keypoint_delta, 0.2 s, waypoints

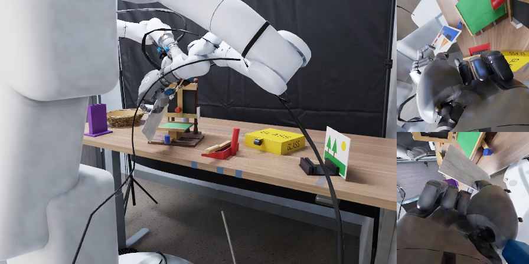R -159 176 1034, 4 78 63, 89 26 -38, 0, tips -40 -161 228, -38 -166 228, -20 -146 137, 1 -147 132, 19 -153 122. L -102 97 1122, -33 89 -32, 93 25 -26, 26, tips -35 152 232, -33 185 233, -8 146 136, 12 148 131, 31 154 121. Camera 336, 0 23 97, 100 -1 0

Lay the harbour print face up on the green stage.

R500500500500500500500500500t500500500 L486519495505502500496498498t500501500i500500500m500500500r500500500
